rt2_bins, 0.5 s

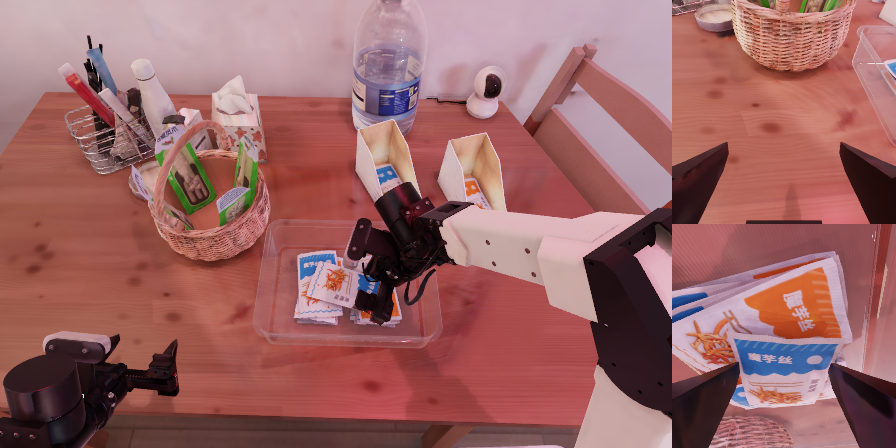R 320 -57 49, 11 43 -89, -95 31 3, 68. L 216 271 91, 81 -14 -57, -13 -99 6, 88. Camera -20 0 696, 59 -2 -80, -3 -100 0

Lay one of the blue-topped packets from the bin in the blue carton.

0 134 123 169 129 127 128 110 128 128 128 128 128 128 0
